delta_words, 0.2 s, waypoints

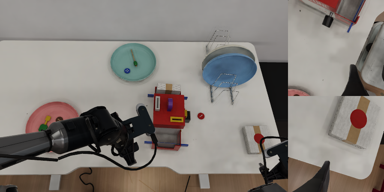R 454 760 145, 13 88 46, 88 -31 36, 99. L -27 656 177, 22 97 11, 39 2 -92, 38. Camera 854, 2 90 44, 100 -2 0

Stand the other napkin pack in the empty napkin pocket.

R left 3 down 10 away 7 tipaway 8 cw 5 tipleft 9 L right 0 tipaway 0 close 1
